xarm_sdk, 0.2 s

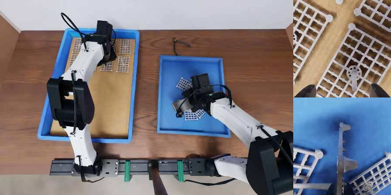R 310 -165 61, 37 13 -92, 79 48 38, 3. L 502 240 113, 35 24 -91, 44 -90 -7, 43. Camera 55 28 794, 34 0 -94, 0 -100 0
right.set_servo_cartesian([310.0, -164.9, 61.0, 157.5, 4.1, 119.6])
right.set_gripper_position(24)
left.set_servo_cartesian([501.6, 240.0, 113.4, -175.9, -24.6, 24.5])
left.set_gripper_position(396)

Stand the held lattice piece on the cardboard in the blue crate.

right.set_servo_cartesian([316.0, -156.1, 83.7, 155.7, 4.6, 119.4])
right.set_gripper_position(0)
left.set_servo_cartesian([509.4, 235.1, 176.2, -178.3, -27.8, 25.5])
left.set_gripper_position(407)
